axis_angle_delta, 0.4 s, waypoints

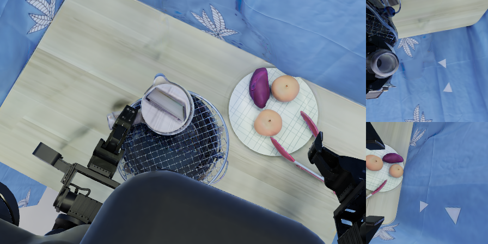R 352 -224 311, 78 13 -61, 15 -99 -2, 107. L 236 192 240, 98 -1 -17, 17 -17 97, 32. Camera 157 32 965, 15 7 -99, 40 -92 0

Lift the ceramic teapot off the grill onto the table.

left position: 0.0 0.0 1.1; rotation: 0.32 0.62 -0.71 0.1; gripper: 1.1
